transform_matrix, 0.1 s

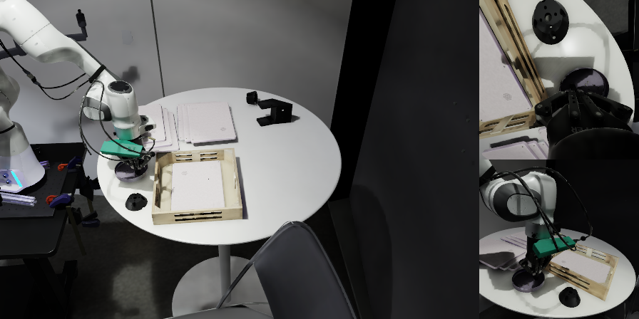R 467 -96 15, 0 0 -100, -98 21 0, 2. Camera 828 -1202 1006, 0 76 -65, 100 0 0
matrix: -0.214 -0.977 -0.005 0.467 -0.977 0.214 -0.003 -0.096 0.004 0.004 -1.000 0.015; gripper: 0.002

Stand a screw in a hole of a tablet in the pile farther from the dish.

matrix: -0.215 -0.977 -0.005 0.466 -0.977 0.215 -0.003 -0.095 0.004 0.004 -1.000 0.017; gripper: 0.001
